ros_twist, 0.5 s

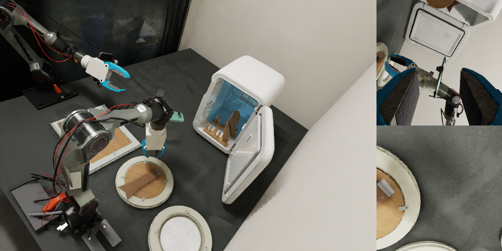R 304 -240 85, 11 6 -99, 92 -38 8, 26. L 277 60 228, 54 -84 -1, 36 22 91, 49. Camera -44 -707 863, 52 50 -69, 83 -50 27

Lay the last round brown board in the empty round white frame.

right_twist: {linear: {x: 0.004, y: -0.004, z: 0.014}, angular: {x: 0.00, y: 0.00, z: 0.00}}
right_gripper: {position: 0.025}
left_twist: {linear: {x: 0.000, y: 0.000, z: 0.000}, angular: {x: 0.00, y: 0.00, z: 0.00}}
left_gripper: {position: 0.050}
